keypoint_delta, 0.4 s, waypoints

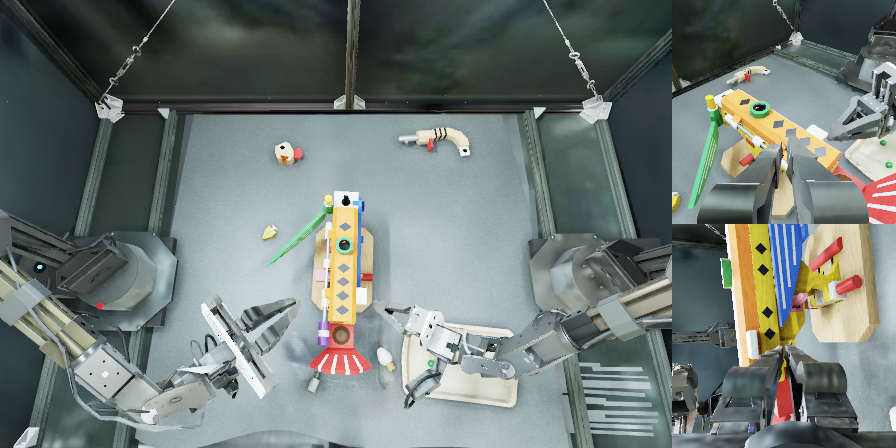R 73 703 84, -84 37 39, 35 93 -13, 0. L -68 595 71, 72 37 59, 64 -2 -77, 0. Camera 828, 0 95 32, 100 0 0

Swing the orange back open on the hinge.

R500500500501500498501500498 L499515504500499501500498501
